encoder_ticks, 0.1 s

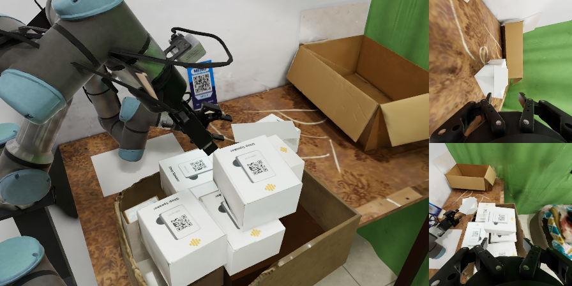R joints -72 -53 -112 -77 81 -165, 372 -285 436, 50 0 -87, 0 -100 1, 87. L joints -79 -126 -133 58 62 100, 618 84 141, 90 -29 -33, 31 -10 95, 70. Camera 149 -797 854, 35 71 -61, 90 -44 0
1224,1446,776,1175,2973,170,87,1155,615,529,2703,2759,3191,70

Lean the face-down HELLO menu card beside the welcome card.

1224,1446,776,1175,2973,170,87,1154,597,538,2726,2758,3186,77
